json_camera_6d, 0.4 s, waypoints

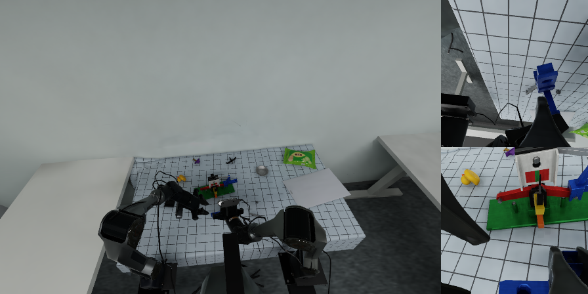R 15 287 861, -29 -19 94, 96 -6 29, 14. L -71 296 848, 63 52 58, -7 -70 71, 40. Camera 984, -3 -66 -75
{"right": {"position": [0.015, 0.287, 0.861], "rotation": [-0.002, -0.981, -0.194, 0.956, -0.059, 0.286], "gripper": 0.014}, "left": {"position": [-0.071, 0.296, 0.848], "rotation": [-0.774, 0.491, 0.399, -0.074, -0.697, 0.714], "gripper": 0.040}}

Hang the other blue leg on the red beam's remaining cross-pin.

{"right": {"position": [0.015, 0.288, 0.861], "rotation": [-0.002, -0.981, -0.193, 0.956, -0.059, 0.288], "gripper": 0.000}, "left": {"position": [-0.065, 0.316, 0.855], "rotation": [-0.710, 0.667, 0.225, -0.241, -0.530, 0.813], "gripper": 0.040}}
